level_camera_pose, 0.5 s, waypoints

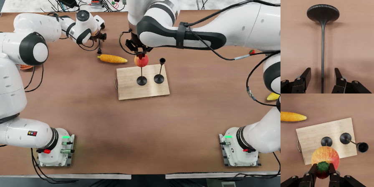R -11 697 479, 0 100 -2, 100 0 -7, 28. L -318 1002 812, 0 95 33, 100 -1 3, 50. Camera 1030, -2 93 36, 100 2 0
R497674370500600498600500493028 L420750453500595533600499503050

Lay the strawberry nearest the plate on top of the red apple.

R498675370500600500600500493000 L421752455498594534600501503050
